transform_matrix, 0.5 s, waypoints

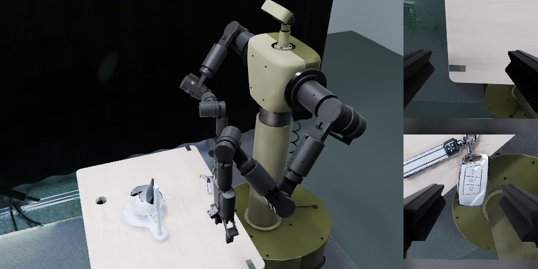R 243 -6 45, 0 0 -100, -64 -77 0, 58. L 408 417 174, -3 0 -100, 3 -100 0, 74. Camera 787 1239 1186, -28 -78 -56, -94 34 0
right matrix: 0.769 -0.639 0.000 0.243 -0.639 -0.769 0.004 -0.006 -0.002 -0.003 -1.000 0.045; gripper: 0.058
left matrix: 0.999 0.033 -0.026 0.408 0.033 -0.999 -0.003 0.417 -0.026 0.003 -1.000 0.174; gripper: 0.074

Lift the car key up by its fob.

right matrix: 0.743 -0.669 0.000 0.243 -0.669 -0.743 0.006 -0.008 -0.004 -0.004 -1.000 0.036; gripper: 0.061
